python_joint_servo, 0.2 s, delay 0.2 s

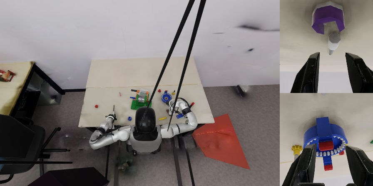R joints -37 -79 22 -10 -48 -59 49, 293 -216 103, 45 8 -89, -1 100 9, 36. L joints 50 77 23 -33 95 -20 -18, 197 287 42, 65 3 -76, -6 100 0, 31. Camera -179 24 1119, 49 2 -87, 1 -100 -1
right.servo_j([-0.644, -1.381, 0.377, -0.169, -0.834, -1.029, 0.847])
right.gripper.move(0.036)
left.servo_j([0.875, 1.346, 0.407, -0.576, 1.655, -0.350, -0.319])
left.gripper.move(0.031)

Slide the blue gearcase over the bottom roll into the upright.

right.servo_j([-0.620, -1.338, 0.373, -0.219, -1.017, -1.029, 0.809])
left.gripper.move(0.030)
